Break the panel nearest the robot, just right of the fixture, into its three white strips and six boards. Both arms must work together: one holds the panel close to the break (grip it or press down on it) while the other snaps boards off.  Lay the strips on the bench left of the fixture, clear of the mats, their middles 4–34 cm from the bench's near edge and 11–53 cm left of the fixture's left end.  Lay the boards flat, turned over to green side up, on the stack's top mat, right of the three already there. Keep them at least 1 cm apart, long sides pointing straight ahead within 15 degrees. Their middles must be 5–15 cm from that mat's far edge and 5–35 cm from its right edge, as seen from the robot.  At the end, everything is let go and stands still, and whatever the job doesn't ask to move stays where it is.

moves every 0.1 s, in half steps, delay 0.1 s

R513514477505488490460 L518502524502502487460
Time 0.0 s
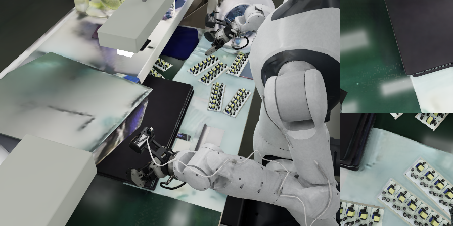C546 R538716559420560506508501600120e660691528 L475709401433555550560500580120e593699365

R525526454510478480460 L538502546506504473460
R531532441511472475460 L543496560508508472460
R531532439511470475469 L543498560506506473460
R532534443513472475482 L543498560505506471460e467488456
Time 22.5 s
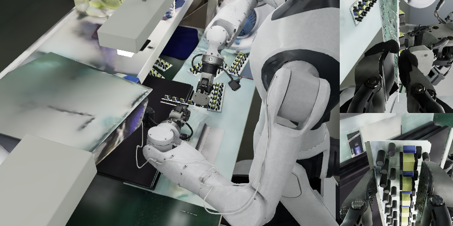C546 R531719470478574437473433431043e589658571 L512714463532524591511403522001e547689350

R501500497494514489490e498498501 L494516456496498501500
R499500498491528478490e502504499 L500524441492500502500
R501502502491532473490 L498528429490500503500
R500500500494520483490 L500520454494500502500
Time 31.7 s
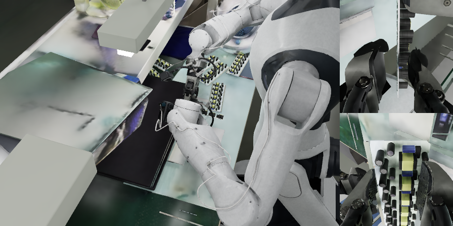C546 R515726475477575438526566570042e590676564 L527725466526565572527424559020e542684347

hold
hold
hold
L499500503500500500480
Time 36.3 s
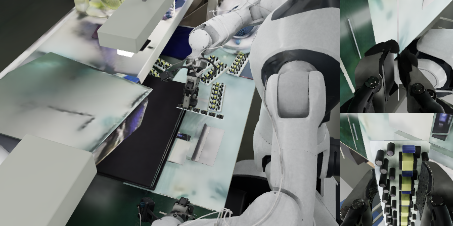C546 R515726475476575438526566570042e590675564 L511748384528557577523418552001e554661327

L490526463
L493528477
L493532484
L494530487498500501500e487516513
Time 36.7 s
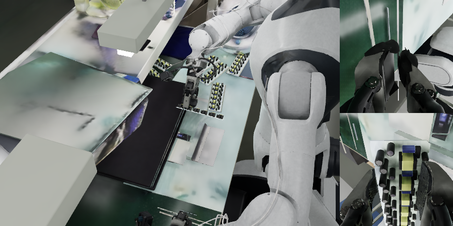C546 R515726475476575438526566570042e590675564 L510753379527559576522419554001e553664329

L494524489e486508509
L496520487
L497516490
L498514494
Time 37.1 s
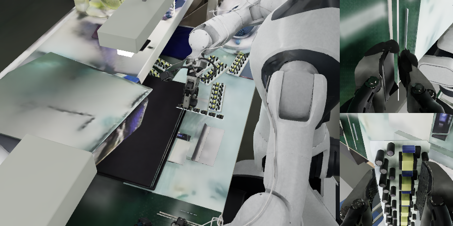C546 R515726475476575438526566570042e590675564 L509758376527559576523419555001e551667331

L498512494
L498512494e490498503
L498510494e488496502
L499510490
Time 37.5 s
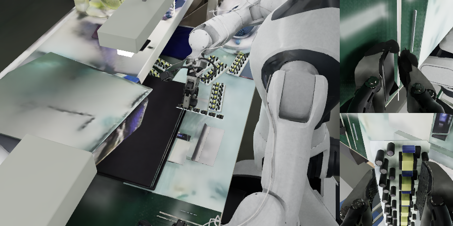C546 R515726475476575438526566570042e590675564 L509760376527559576523419554001e550669332

L496506493
L499504498
hold
hold
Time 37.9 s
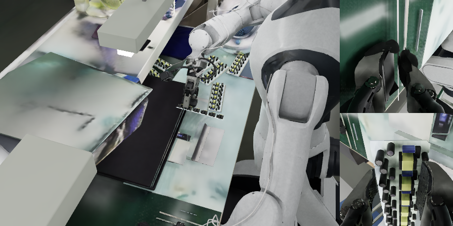C546 R515726475476575438526566570042e590675564 L508761375527559576523419555001e549669333

hold
L499500498498500501528
L499500498498500501528
L499458492500500500520
L496422482498498501506
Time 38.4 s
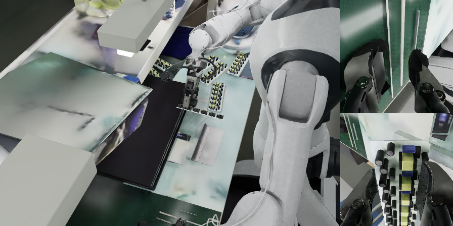C546 R515726475476575438526566570042e590675564 L508758375527559576522419554026e549664331

L506414519
L527428563
L541452575497506499500
L536470566497506499500
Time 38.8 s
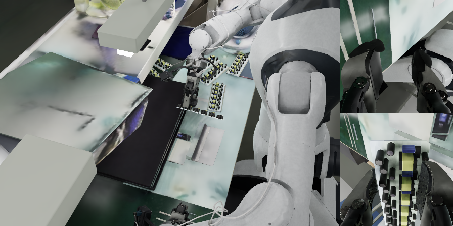C546 R515726475476575438526566570042e590675564 L509744382525560576523420556027e549650325

L532478565
L520486542
L520484542498502501500
L520482555
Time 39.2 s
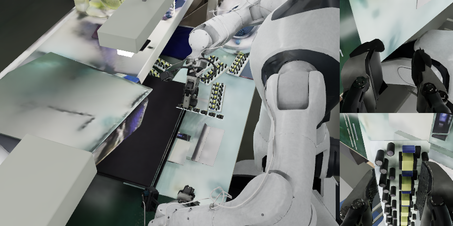C546 R515726475476575438526566570042e590675564 L514740393526561575524421556027e547642325

L527478565
L520486542
L518484542499502503500
L518482555
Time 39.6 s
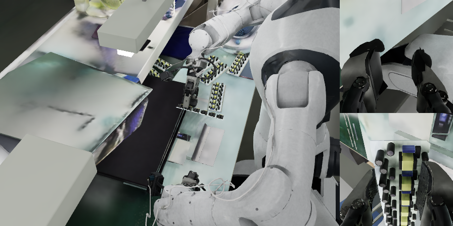C546 R515726475476575438526566570042e590675564 L518737404526561574524421557027e546639325

L526476567
L515482546
L513482546501502502500
L515480558
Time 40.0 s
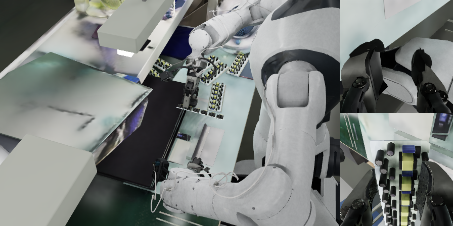C546 R515726475476575438526566570042e590675564 L522734414526563573525422557027e546639325

L521472571
L513480546
L514482548501500502500
L515480558497500503500
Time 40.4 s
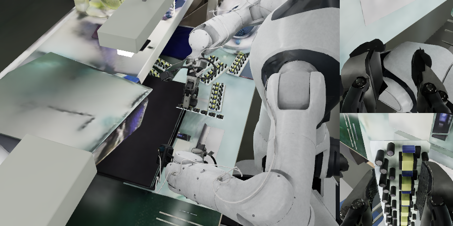C546 R515726475476575438526566570042e590675564 L526730424526563573525423558027e547644325

L522472573
L514478548
L516480548
L519482557499500503500e509564516
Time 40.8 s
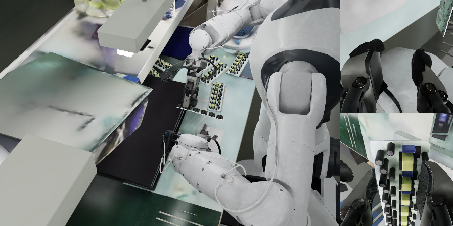C546 R515726475476575438526566570042e590675564 L529727436526565572526424559027e548654327

L523472570e508576525
L514478548
L514484548503502501500
L519490559
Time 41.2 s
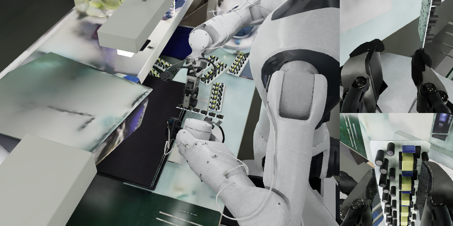C546 R515726475476575438526566570042e590675564 L533724447525565571527424560027e549666331

L524482568501502502500
L517486547
L512498538
L511512532
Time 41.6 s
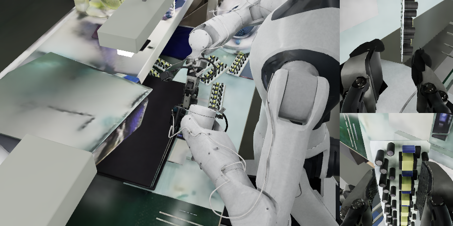C546 R515726475476575438526566570042e590675564 L536722456525565571528425559027e547675337

L512514530
L508512525
L504510520
L503508516
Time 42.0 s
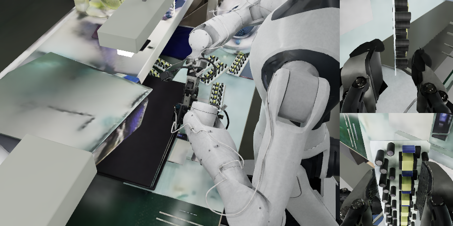C546 R515726475476575438526566570042e590675564 L539724462526565571528424559027e547680341

L502506512
L502506512
L501506510
L501504510
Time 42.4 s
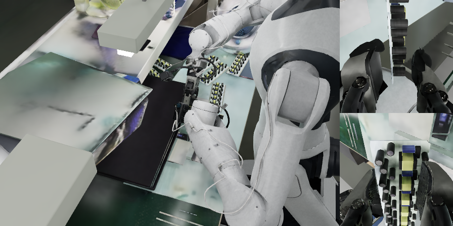C546 R515726475476575438526566570042e590675564 L539726464526565571528424559027e547682343

L501504510
L500504506
hold
hold
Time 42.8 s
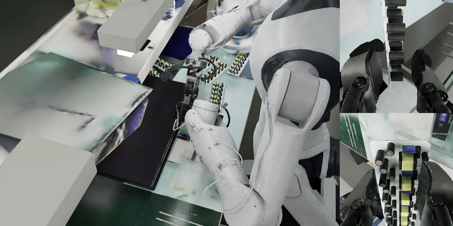C546 R515726475476575438526566570042e590675564 L540726466526565571528424559027e546683345

hold
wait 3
L498500501501500502473
L500500500501500502473
L500498500500500500485
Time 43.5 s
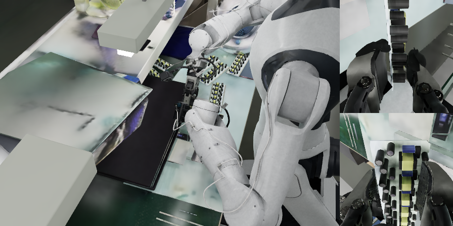C546 R515726475476575438526566570042e590675564 L540727466525565571528425559016e546683345

L501498502500500500485
L500498500500500500485
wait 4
R500500500500500500514
R500500500500500500513
R500500500500500500510
hold
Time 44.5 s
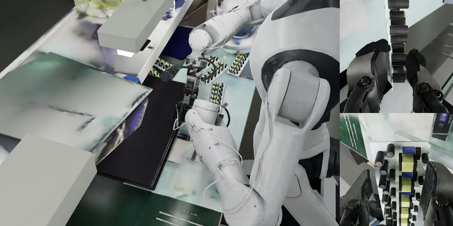C546 R515726475476575438526566570053e590675564 L540726466525565571528425559016e546683345

hold
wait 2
R508482525496500501500
R516464548490500503500
R509466554492502502500
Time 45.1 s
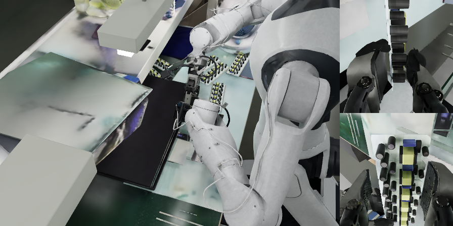C546 R516723477477573436525568568053e593674566 L540726466525565571528425559016e546684345

R510480556485502505500 L478498511513500494490
R512486561474502511500 L455494523523498488490
R515498577473504509500 L439500524525496488490
R517500577473502507500 L441498526527496485490
